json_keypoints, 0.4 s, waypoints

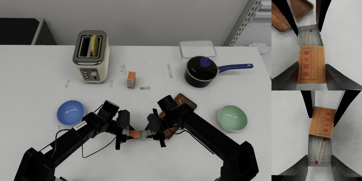R 250 -36 56, -12 59 -80, 99 16 -3, 33. L 244 38 63, -4 -70 -71, -100 3 2, 37. Camera -14 23 902, 50 0 -87, 0 -100 1
{"right": {"points": [263.8, -107.1, 151.2, 223.5, -40.1, 56.3, 276.3, -31.7, 54.8]}, "left": {"points": [248.7, 122.9, 148.4, 215.9, 39.2, 63.8, 272.9, 37.7, 62.5]}}

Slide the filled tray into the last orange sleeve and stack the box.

{"right": {"points": [245.8, -95.2, 160.5, 218.8, -28.9, 60.8, 270.1, -28.5, 60.4]}, "left": {"points": [249.4, 123.6, 147.8, 218.1, 40.7, 62.3, 273.3, 39.5, 61.1]}}
